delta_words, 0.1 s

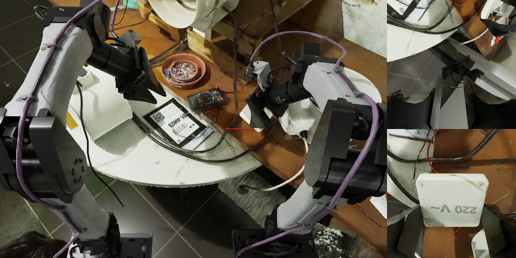R 196 604 460, -53 79 32, 58 6 81, 80. L -87 470 419, 64 74 19, 74 -66 10, 29. Camera 697, 0 83 56, 100 0 0

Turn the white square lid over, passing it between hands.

R left 14 up 33 near 10 tipaway 11 cw 2 tipleft 13 close 14 L right 35 down 2 away 10 tipnear 1 cw 1 tipright 13 open 1
